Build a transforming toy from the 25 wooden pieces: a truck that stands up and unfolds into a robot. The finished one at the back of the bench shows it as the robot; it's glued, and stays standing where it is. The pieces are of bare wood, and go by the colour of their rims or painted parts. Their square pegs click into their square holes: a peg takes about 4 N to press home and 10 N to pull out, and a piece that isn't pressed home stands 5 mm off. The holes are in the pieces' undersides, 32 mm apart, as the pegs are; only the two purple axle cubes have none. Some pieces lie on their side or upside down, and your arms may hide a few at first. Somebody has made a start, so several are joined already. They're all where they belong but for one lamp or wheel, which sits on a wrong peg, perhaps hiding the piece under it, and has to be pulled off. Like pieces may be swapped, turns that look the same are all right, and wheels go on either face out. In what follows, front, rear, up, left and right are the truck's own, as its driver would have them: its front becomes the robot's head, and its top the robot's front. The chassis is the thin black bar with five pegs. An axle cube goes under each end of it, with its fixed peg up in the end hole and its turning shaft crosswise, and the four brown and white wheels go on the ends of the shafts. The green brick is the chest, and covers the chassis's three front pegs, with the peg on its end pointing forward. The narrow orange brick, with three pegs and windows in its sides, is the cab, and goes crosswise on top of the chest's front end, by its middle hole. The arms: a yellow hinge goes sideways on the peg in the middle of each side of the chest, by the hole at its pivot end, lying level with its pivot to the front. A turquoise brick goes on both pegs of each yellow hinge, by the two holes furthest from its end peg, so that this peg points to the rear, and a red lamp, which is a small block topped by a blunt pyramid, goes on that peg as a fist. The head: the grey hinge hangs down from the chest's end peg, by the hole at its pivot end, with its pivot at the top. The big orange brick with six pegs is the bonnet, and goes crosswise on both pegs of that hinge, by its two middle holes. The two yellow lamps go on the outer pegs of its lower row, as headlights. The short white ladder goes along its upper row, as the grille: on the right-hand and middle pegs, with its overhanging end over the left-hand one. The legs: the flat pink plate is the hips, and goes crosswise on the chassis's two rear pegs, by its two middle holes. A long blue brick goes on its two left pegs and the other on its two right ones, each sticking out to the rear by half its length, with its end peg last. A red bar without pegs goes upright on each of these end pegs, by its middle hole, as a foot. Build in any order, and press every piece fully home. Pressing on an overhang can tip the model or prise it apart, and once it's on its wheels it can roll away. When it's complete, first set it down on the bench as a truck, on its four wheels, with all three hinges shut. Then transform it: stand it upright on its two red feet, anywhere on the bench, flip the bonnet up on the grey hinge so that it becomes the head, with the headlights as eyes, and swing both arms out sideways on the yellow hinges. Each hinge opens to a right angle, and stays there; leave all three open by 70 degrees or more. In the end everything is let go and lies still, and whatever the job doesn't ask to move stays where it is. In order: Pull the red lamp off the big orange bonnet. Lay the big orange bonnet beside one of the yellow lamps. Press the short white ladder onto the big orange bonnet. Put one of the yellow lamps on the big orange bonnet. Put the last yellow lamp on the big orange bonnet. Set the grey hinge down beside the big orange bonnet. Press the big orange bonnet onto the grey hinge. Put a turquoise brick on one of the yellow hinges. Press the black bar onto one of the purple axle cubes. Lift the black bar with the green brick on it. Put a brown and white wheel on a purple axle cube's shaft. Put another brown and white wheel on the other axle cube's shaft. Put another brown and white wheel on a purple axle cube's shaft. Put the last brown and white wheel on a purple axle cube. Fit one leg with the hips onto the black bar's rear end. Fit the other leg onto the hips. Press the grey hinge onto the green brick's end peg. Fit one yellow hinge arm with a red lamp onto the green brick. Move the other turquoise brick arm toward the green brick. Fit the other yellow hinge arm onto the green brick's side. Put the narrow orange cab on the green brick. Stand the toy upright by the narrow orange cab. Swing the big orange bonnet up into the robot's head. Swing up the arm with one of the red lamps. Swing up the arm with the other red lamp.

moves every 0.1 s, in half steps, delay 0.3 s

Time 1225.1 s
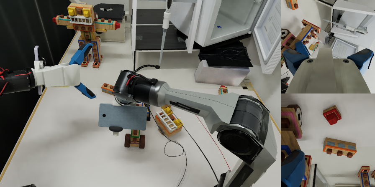C548 R496647372500586550400497505029 L470613375577530556500412548047

hold
hold
hold
hold
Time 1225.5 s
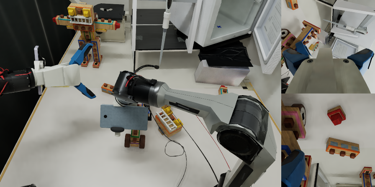C548 R497647372502586551400500505029 L470613375577530556500412548047

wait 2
R498502497
R495506491
R495508491
R499512488
R503516488
R502518486
